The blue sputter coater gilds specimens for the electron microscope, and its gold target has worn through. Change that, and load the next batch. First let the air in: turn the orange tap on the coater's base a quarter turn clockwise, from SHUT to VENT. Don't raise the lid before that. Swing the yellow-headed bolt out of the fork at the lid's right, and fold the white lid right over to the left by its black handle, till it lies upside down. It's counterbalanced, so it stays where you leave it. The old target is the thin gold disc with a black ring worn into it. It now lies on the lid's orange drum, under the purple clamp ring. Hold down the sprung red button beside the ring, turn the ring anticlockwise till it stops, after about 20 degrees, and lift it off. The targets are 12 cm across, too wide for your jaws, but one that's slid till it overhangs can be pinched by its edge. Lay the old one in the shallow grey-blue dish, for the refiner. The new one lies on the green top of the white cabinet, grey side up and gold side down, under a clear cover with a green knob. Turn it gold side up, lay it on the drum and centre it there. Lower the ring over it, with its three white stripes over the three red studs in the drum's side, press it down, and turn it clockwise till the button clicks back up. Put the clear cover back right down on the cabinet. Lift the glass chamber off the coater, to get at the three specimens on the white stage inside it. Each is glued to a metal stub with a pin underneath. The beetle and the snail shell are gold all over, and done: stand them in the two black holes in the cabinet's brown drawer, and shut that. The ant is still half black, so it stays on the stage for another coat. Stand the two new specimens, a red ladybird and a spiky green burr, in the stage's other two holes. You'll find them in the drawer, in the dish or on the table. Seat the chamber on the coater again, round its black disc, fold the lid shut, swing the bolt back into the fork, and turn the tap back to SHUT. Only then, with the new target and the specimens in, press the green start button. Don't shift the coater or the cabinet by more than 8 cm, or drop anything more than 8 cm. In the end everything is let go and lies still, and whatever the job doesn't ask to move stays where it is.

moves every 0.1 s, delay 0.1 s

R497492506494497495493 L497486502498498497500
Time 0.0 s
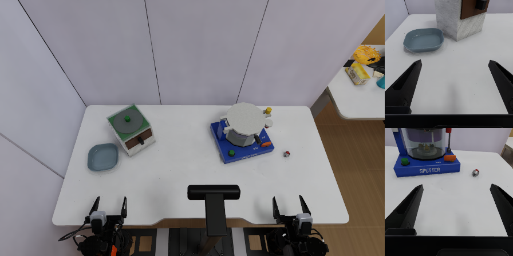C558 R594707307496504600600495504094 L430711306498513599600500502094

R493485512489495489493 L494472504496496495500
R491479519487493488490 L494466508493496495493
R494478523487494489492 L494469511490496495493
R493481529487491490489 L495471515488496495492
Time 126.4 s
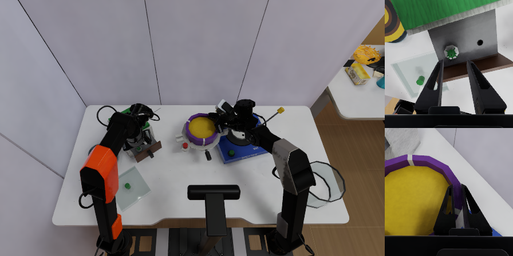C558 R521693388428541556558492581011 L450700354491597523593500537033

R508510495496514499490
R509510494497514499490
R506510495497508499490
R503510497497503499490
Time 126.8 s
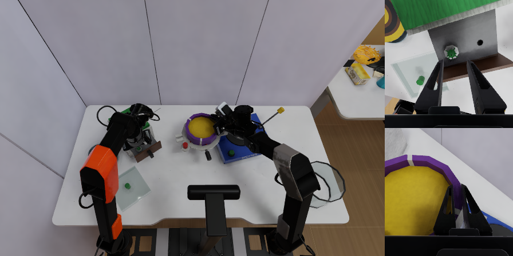C558 R524693387438541567571492570011 L450700354491597523593500537033

R503511499496502499490
R503510499496502499490
R503510499496501499490
R503510499496501499490
R503510499496501499490
R503510499497501499490
R503510499497501499490
R502507499496501499490 L499507501
R501504500497501499490 L497512502
R500503500497501500490 L496513501500499501500
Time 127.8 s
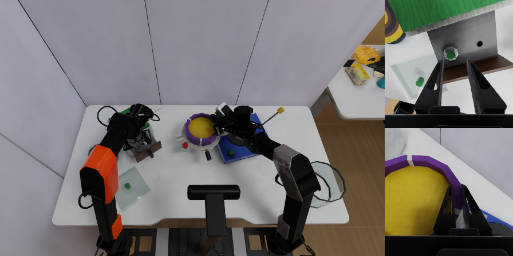C558 R524693387439542567571493570011 L450702355491597524593500537033

R500502500 L496511502
R500501500 L497507501
R500501500499501500517 L497506501
R500501500499501500517 L498507501
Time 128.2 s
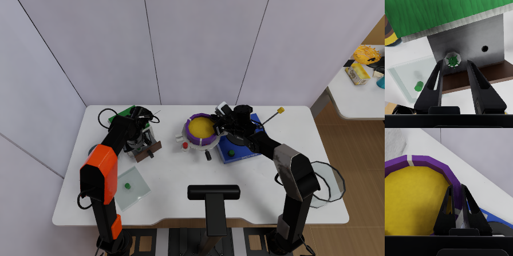C558 R524693387439543567571493570013 L449706355491597524593500538033

R499500500499501500513 L498508500
R498494500 L498508500
R498494500 L499504500
R499494501
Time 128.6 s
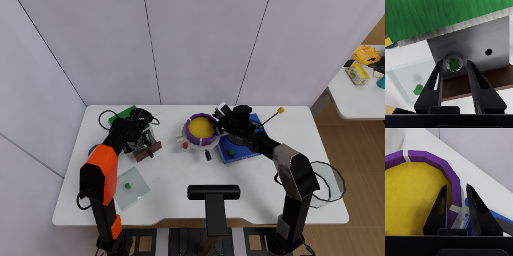C558 R524695387441546566572494569027 L449708356490597524593500538033

R499495501
R499496501
R499496500
R499497500
R499497500
R499497500
R500498500
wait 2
L500505500
L500509500
R502486500 L500506499
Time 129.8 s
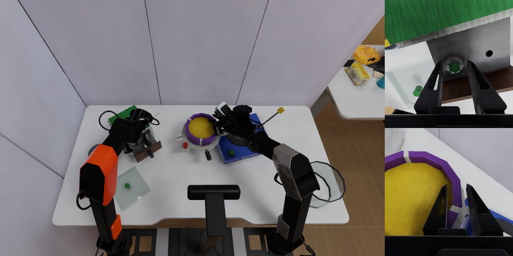C558 R524695387441545566572494569027 L449710356490597524592500538033

R503471500
R516472499503499502500 L500500500500500500468
R529482498505499503500 L500500500500500500468
R540499497503501502500 L500501500500500500476
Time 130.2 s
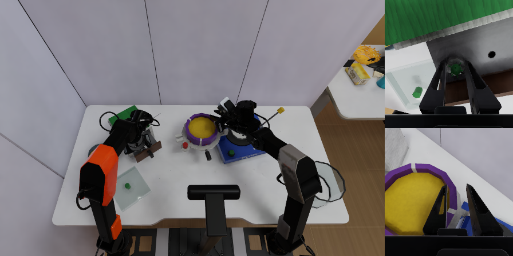C558 R527686387439543566571495570027 L448710356490597524592500538025

R540507496502501502500 L500501500500500500476
R537514494499499500505 L500496500500500500476
R535518493497498498505 L500491500
R533520492496497497500 L500487501
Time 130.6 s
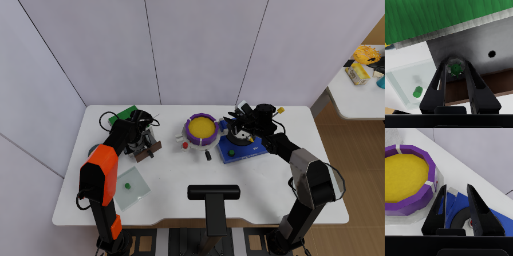C558 R541689385437541566571495571030 L448710356490597524592500538025

R531523491495497497500 L500487501
R531525490494498497500 L501479501
R530526490494497496500 L501470500
R530526490494497496500 L507474501503507498490
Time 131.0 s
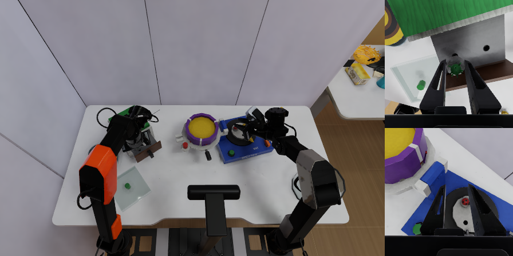C558 R553697382435547560566496575031 L448702355490597523593500538025

R529525491494498497500 L511483499506513496490
R529526490494498497500 L513488495507516495490
R529527490494497497500 L514486493508517494490
R524530492495498498500 L516485492509518494490
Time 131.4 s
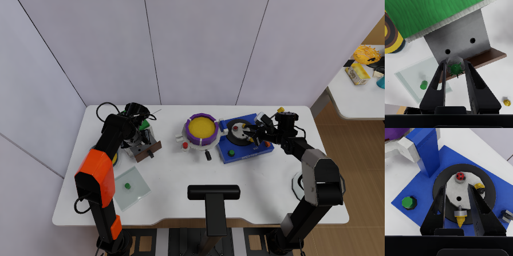C558 R564706378435554554562497578031 L452696355499595531598494521025

R519533495496499499500 L515486492509518494490
R510523496497499500500 L515488491508518494490
R504509498 L514489491508517494490
L515491492509517494490
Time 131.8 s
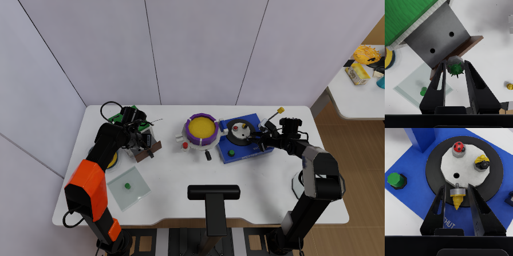C558 R570716376435558549561501579031 L458693353516591539599486494025

L515493492509517495490
L517496490508517495490
L520499489508517494490
L523506488508518494490
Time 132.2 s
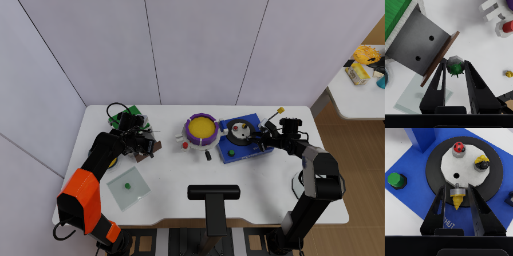C558 R570716376435558549561501579031 L465691350532584543593481468025

L524512486507518495490
L525516485507518495490
L525518486507518495490
L525519486507519495490
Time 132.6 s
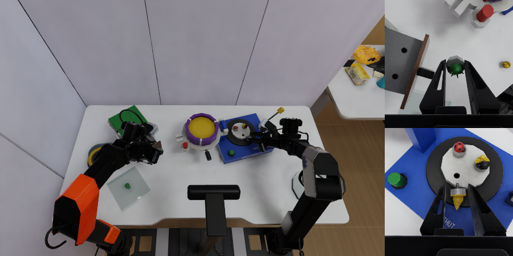C558 R570716376435558549561501579031 L475696346549577541580480443025

L526519487507519495490
L525520487507518495490
L525521487506518496490
L525522486506518496490
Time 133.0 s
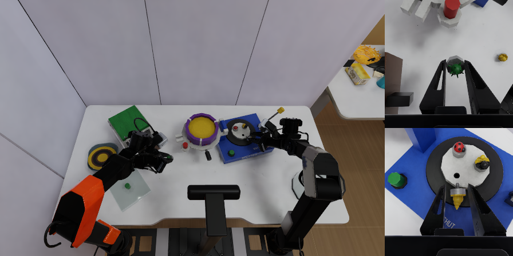C558 R570716376435557550561501579031 L485703342564569534560483422025

L526523487506518496490
L526525487505518496490
L526525487505519496490
L526525487505519496490
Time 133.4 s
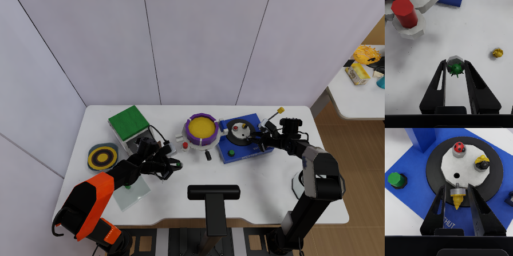C558 R570716376435557550561501579031 L495710338576561524537489408025

L525526487505518496490
L525527487505518496490
L524527487504517497490
L515520492501511499490
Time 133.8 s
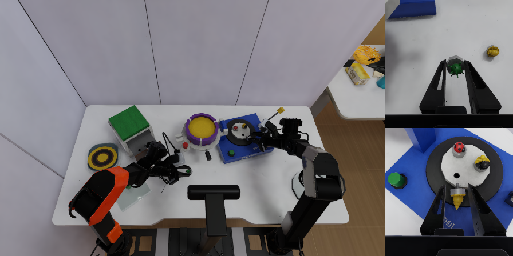C558 R570716376435557550561501579031 L504718333584553509512498401025

L509520495500506500490
L506519497500504500490
L506519495500504500490
L504516496
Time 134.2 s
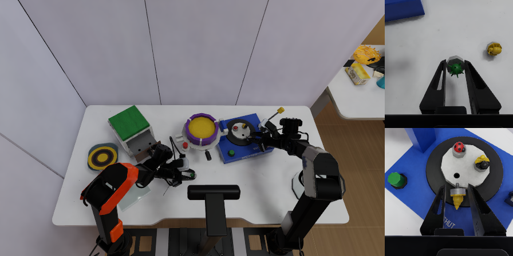C558 R570716376435557550561501579031 L508724332585552503504500400025

L502513497
L501511498
L501510499
L501510498
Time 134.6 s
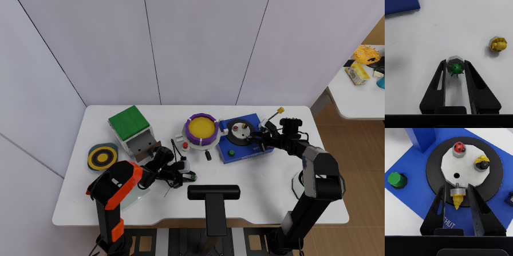C558 R570716376435557550561501579031 L509729331585552502503500400025

L501508498
L501507498
L501507499
L501506499
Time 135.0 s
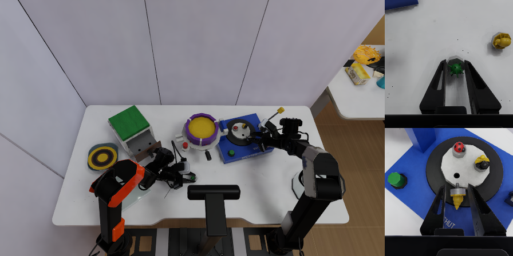C558 R570716376435557550561501579031 L509731331585552502502500400025

L500504499
L500502499
hold
L500501498
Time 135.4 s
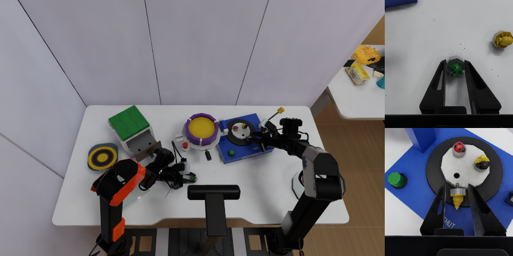C558 R570716376435557550561501579031 L509732331585552502502500400025

L500501499
R502510501499498500500 L500501499500501500514
R504519502499496499500 L500501499500501500508
R504520502 L500501500499500500506
R502514501
R500509500 L501486500
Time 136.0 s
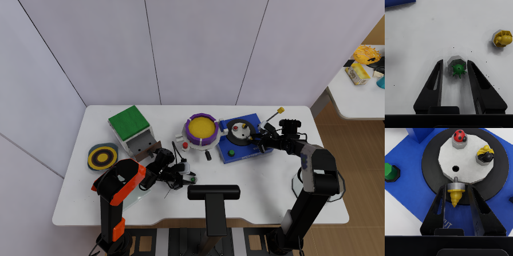C558 R571721377434558547558501581031 L509733331585552501501500400034

R500509500 L501472500
R500506500 L507468492
R500504499 L513471483504500498500
R500501500500500500468 L516481472
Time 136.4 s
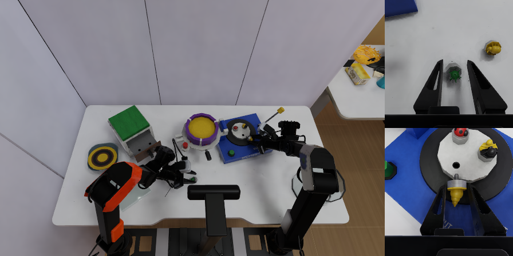C558 R571723377434558547558500581031 L510726329585553501502498400034

R500500500500500500468 L517486468
R500500500500500500477 L517489466
R500500500500500500477 L516490468
R500500500500500500477 L511492478
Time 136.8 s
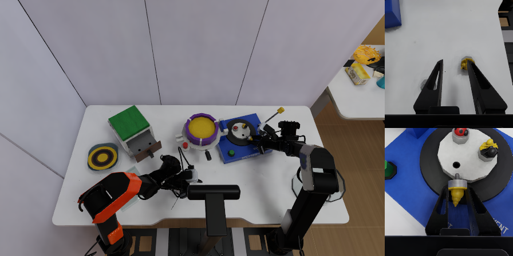C558 R571723377434558547558500581023 L516722318585553502503499400034

R500492500 L506502489
R500485500 L502511497
R500485501 L500514499
R500485502 L499509499
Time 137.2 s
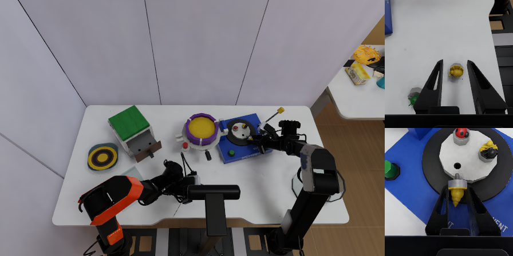C558 R571721376434559546558501581023 L519723314586552501501501400034

R500488501 L500503500
R500488501
R500489501
R500490501
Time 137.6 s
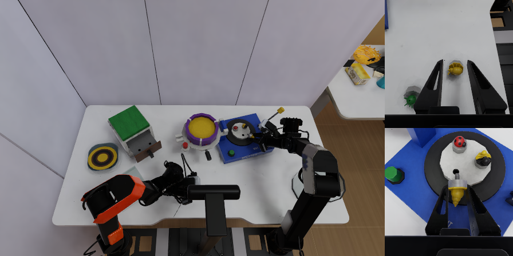C558 R571717376434559547558501581023 L518724314585553501501500400034

R500490501
R500489501
R500492501
R500495501
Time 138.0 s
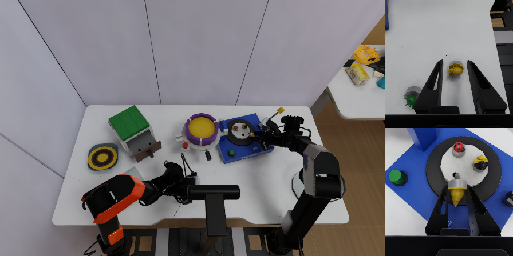C558 R571714377434559547558501581023 L518724314585552501501500400034

R500498500
R500498500
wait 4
L501506499499502500500
L503511498499504500500
